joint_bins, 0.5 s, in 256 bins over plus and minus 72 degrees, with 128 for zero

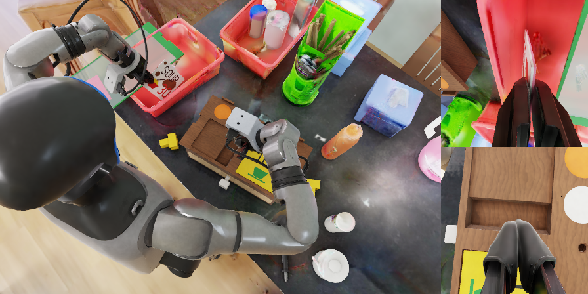R joints -44 -68 34 -12 22 31 70, 248 -125 136, -2 57 -82, 100 -2 -5, 0. L joints -88 68 -82 16 79 -63 5, 310 168 143, 18 -29 -94, 42 89 -19, 3. Camera -4 -202 809, 31 15 -94, 43 -90 -1

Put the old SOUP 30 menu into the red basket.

128 128 128 128 128 128 128 0 135 124 126 130 131 137 129 0
